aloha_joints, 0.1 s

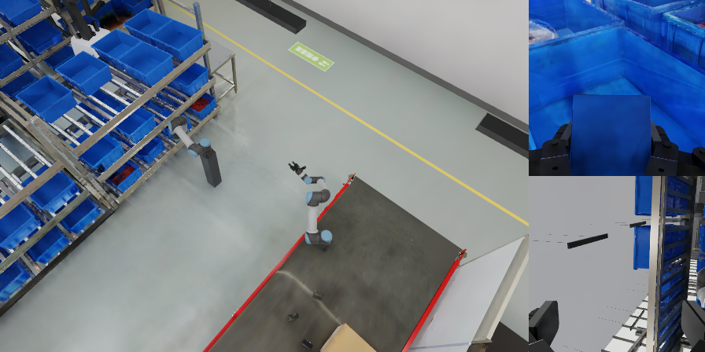R joints -138 -44 81 -73 47 -63, 405 -73 255, -3 91 42, -1 42 -91, 85. L joints -99 -10 83 -220 -108 10, 66 1631 -179, 43 74 -52, 87 -49 3, 43. Camera -1248 -1064 3416, 37 31 -88, 65 -76 1
[-1.728, -0.175, 1.456, -3.843, -1.890, 0.170, 0.51, -2.405, -0.771, 1.420, -1.275, 0.812, -1.106, 1.00]

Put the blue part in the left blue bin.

[-1.542, -0.140, 1.328, -3.743, -1.891, 0.189, 0.04, -2.405, -0.771, 1.420, -1.275, 0.812, -1.106, 1.00]
